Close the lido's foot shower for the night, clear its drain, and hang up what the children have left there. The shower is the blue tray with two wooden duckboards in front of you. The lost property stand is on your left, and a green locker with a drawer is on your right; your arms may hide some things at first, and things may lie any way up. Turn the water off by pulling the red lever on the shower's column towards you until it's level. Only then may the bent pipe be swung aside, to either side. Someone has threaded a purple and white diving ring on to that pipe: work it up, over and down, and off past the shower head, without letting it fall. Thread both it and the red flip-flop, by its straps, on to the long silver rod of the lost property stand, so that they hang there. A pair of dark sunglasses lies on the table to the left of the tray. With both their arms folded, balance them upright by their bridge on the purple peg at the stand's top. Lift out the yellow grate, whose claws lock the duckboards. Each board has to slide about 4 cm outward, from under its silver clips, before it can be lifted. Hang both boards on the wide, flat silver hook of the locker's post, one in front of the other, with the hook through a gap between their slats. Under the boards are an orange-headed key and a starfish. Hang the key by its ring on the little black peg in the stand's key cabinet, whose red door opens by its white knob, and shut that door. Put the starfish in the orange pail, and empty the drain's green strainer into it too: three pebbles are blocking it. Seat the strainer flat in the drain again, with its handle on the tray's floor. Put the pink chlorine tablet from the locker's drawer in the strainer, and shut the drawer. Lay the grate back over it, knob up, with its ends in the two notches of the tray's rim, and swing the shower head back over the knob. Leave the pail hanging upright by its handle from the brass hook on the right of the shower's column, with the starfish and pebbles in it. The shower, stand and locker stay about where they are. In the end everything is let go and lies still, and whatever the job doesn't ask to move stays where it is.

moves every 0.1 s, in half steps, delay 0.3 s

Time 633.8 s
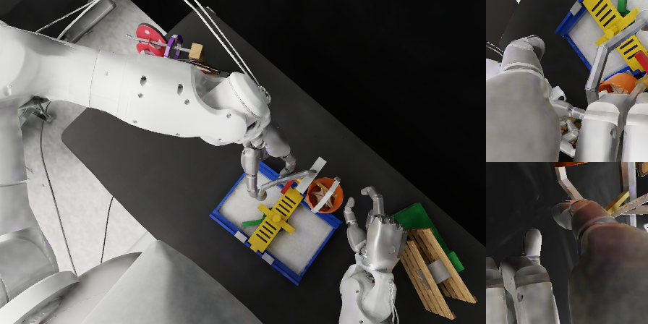C578 R565707276475543587430554453023e551672152 L510680280483581444567552553078e418606304

L503498492500500502500
L505498490
L503500490
L503500492502498500500
L503500492e513476491
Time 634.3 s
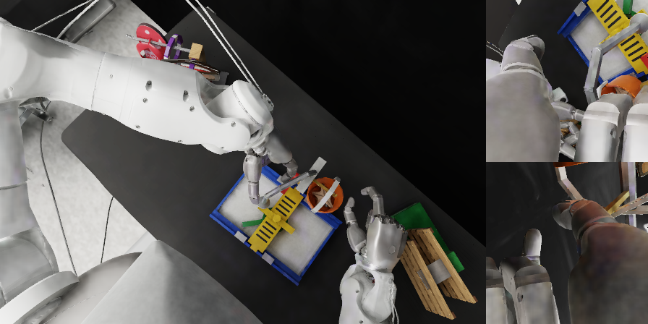C578 R565707276475543587430554453023e551672152 L510680278482581444566553554078e421602303

L503498492e517474489
L504496492502500502500
L504498492
L503500492
L503500492
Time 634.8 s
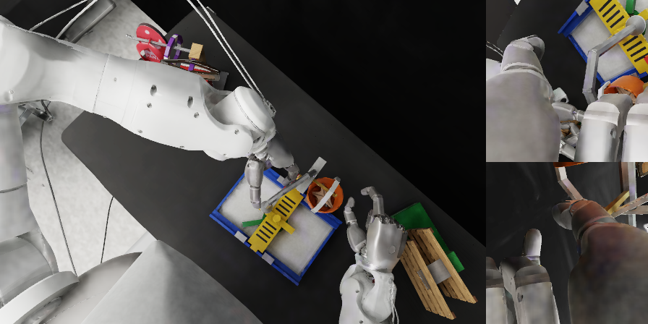C578 R565707276475543587430554453023e551672152 L511680276482581445564552556078e423598301

L503500492e515478489
L503500492500498502500e517472487
L504498492
L502500496
hold
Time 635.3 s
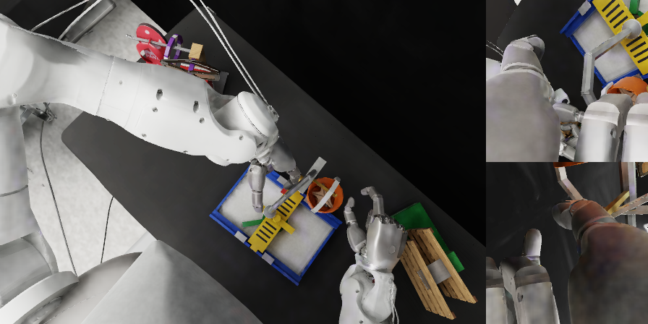C578 R565707276475543587430554453023e551672152 L512680274482581445564553556078e425596300

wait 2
L502500496
L504500492
L504500492
L504500492e515482489
L504500494e513482491
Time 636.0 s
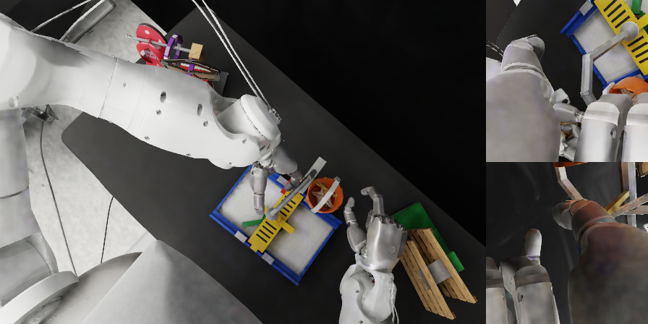C578 R565707276475543587430554453023e551672152 L512680273482581445563553557078e427594299

hold
L492492503
L483484509
L483482513
L485480509
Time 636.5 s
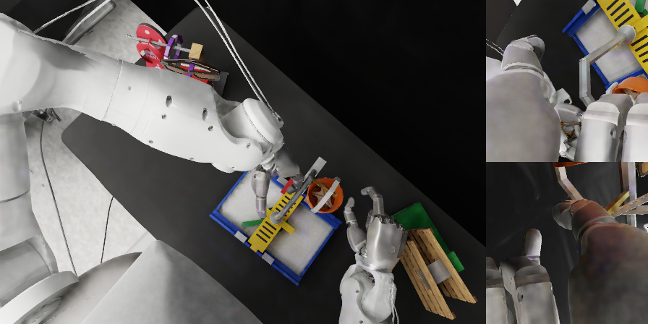C578 R565707276475543587430554453023e551672152 L513679272481581445563553556078e428592298

L486478505e485478489
L486478503e487474487
L488476503
L486476503
L486478503
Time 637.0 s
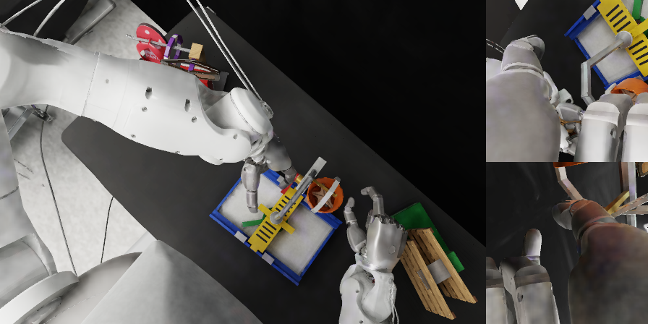C578 R565707276475543587430554453023e551672152 L508674274481581445563553556078e422589297

L492488501
hold
hold
hold
R499490492500500500509 L501502512
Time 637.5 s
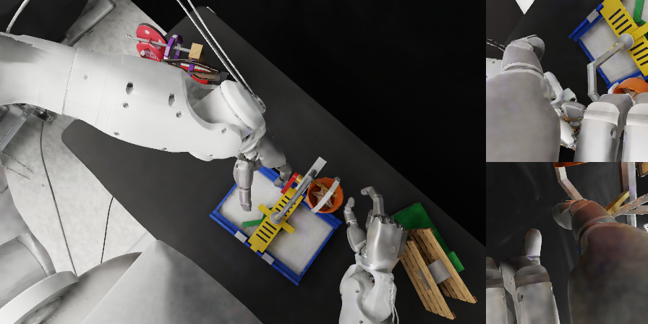C578 R565707276475543587430554453023e551672151 L506670274481581445564553556078e418587296

R497480484500500500509 L501506520
R497480482 L499508522
R499482482 L499508522
R499486484 L501506518
R499484484500500500519 L501506518500502502507
R499480484500500500519 L501508522500502502507
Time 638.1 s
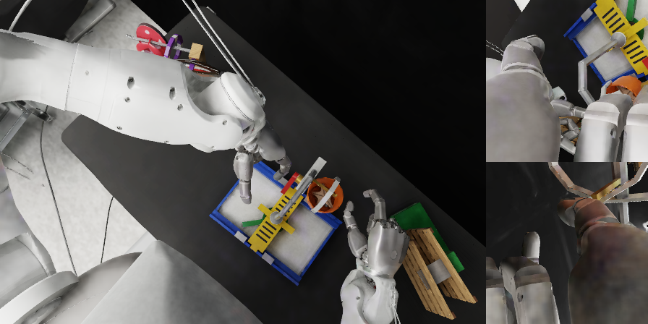C578 R564703272475543587430554453031e552669147 L506671279482581445563553557078e419588296

R499480482500500500508 L500510524
R497482482 L499510522
R499488488 L499506514
R501488490500500500522 L499504514500500500505
R499486488500500500522e495498482 L499506518500500500505
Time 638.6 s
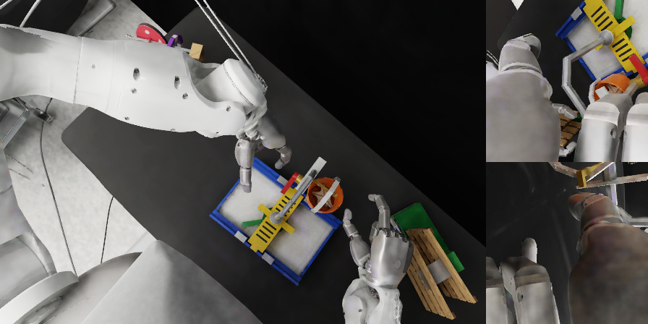C578 R564698268475543587430554453049e553666142 L506673285481581445563553556084e419590297

R499486486500502500510e495498482 L499508518
R497490488 L501506516
R501488490 L501504514
R501490490 L499506512
R501492492 L499504508
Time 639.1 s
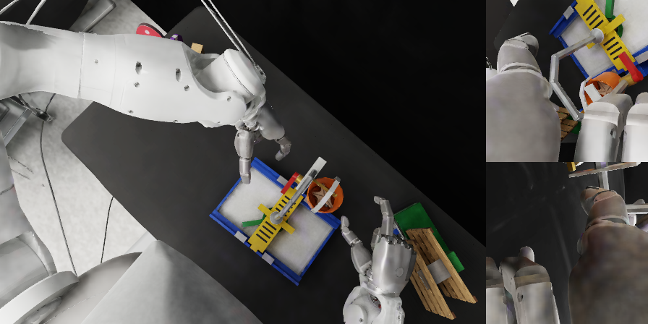C578 R563694265475542587430554454070e553664138 L506674289481581445563553556088e420591298

R500492494500500500521 L499504508
R500492494500500500521 L499504510
R500494494498500500510 L499504508
R500494494 L499504508
R500494494 L499502508
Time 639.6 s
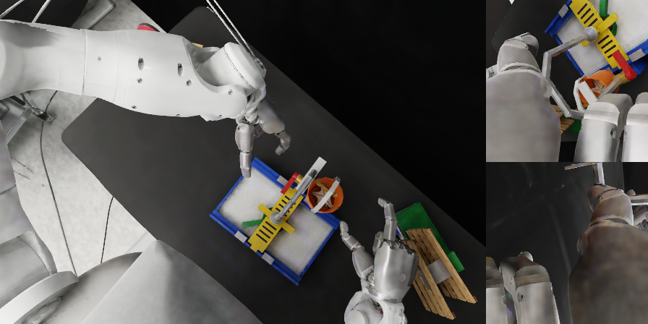C578 R563692263475542587430554454089e553662136 L506675292481581445563553556088e420592299

R500494494 L500502506
R500494494 L500504506
R500496494 L500504506
R500496496 L500502506
R500494496 L500502506
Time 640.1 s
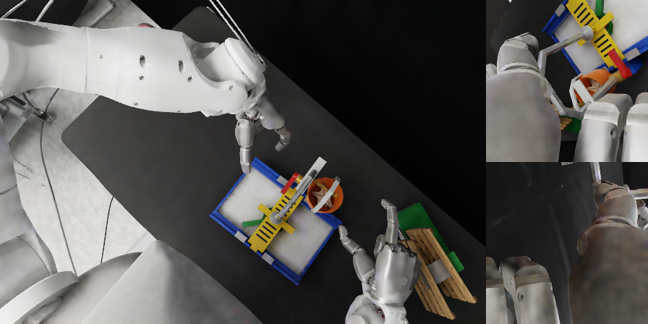C578 R563690261475543587430554453090e554660134 L506676294481581445563553556088e420592299

R498494494 L500504506
R500494494e495504492 L500504506
R500494496e494504494 L499502508
R496498496 L500502506
hold
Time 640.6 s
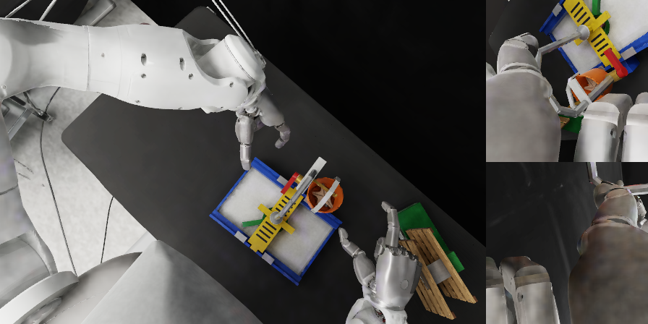C578 R563688260476543587430554454090e554659133 L506677295481581445563553556088e421593299

hold
hold
hold
hold
hold
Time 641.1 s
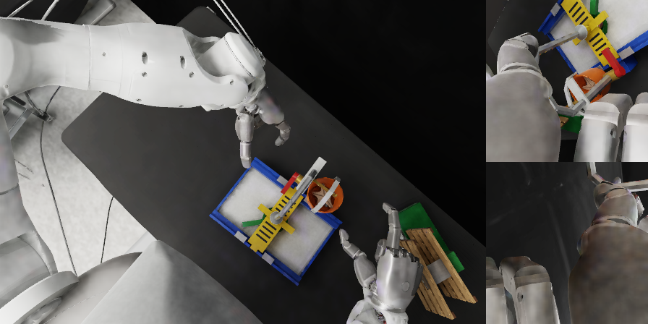C578 R562688260475543587430554453090e553659132 L506677296481581445563553556088e421593299

hold
hold
hold
hold
hold
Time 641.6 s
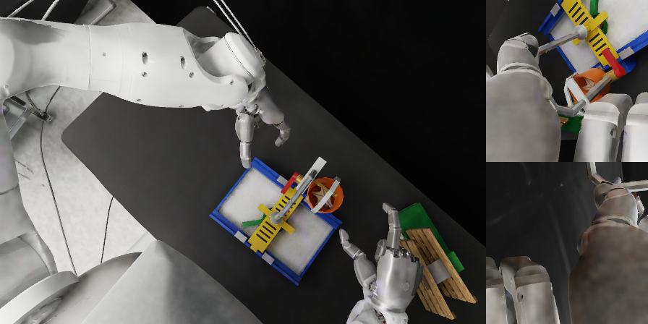C578 R562688260475543587430554453090e553659132 L506677296481581445563553556088e421593299

hold
hold
hold
hold
hold
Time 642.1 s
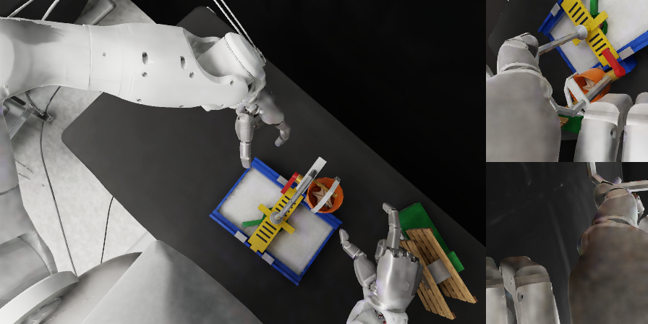C578 R562688260475543587430554453090e553659132 L506677296481581445563553556088e421593299

done
